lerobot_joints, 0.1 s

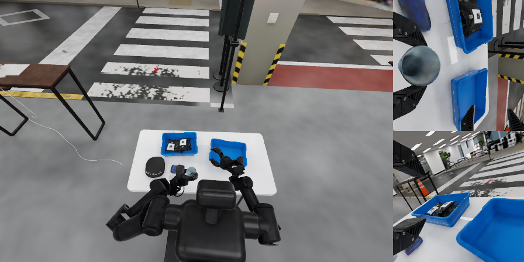R joints -3 -23 18 -122 -131 -3 -45, 497 -24 229, 65 66 -39, -50 -2 -86, 84. L joints 16 49 -13 -140 67 40 33, 379 114 135, 67 -36 -65, -33 -93 18, 76. Camera -122 71 1285, 62 2 -79, 8 -100 3
{"right_j1.pos": -2.9, "right_j2.pos": -22.5, "right_j3.pos": 18.0, "right_j4.pos": -121.7, "right_j5.pos": -130.5, "right_j6.pos": -3.2, "right_j7.pos": -44.8, "right_grip.pos": 78, "left_j1.pos": 16.3, "left_j2.pos": 48.5, "left_j3.pos": -12.5, "left_j4.pos": -140.4, "left_j5.pos": 66.8, "left_j6.pos": 40.3, "left_j7.pos": 32.9, "left_grip.pos": 71}

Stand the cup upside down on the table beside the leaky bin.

{"right_j1.pos": -2.9, "right_j2.pos": -22.5, "right_j3.pos": 18.0, "right_j4.pos": -121.7, "right_j5.pos": -130.5, "right_j6.pos": -3.2, "right_j7.pos": -44.8, "right_grip.pos": 78, "left_j1.pos": 12.4, "left_j2.pos": 41.0, "left_j3.pos": -8.1, "left_j4.pos": -136.1, "left_j5.pos": 79.0, "left_j6.pos": 42.1, "left_j7.pos": 35.7, "left_grip.pos": 33}
